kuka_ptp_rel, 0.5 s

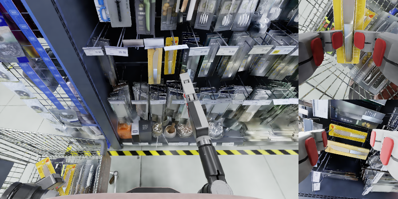R joints -114 104 -148 93 -114 -50 -19, 544 -152 995, 100 6 -5, -3 -24 -97, 106. L joints -49 -103 115 -126 45 86 -50, 192 516 615, 16 31 -94, 61 -78 -15, 17. Torso joints 46. Base. Camera 80 1 1461, 64 2 -77, 1 -100 -2

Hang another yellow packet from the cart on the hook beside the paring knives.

L: PTP_REL {A1 10.01, A2 -8.56, A3 27.15, A4 6.33, A5 42.33, A6 -1.58, A7 -24.28}
L: GRIP(16.4)
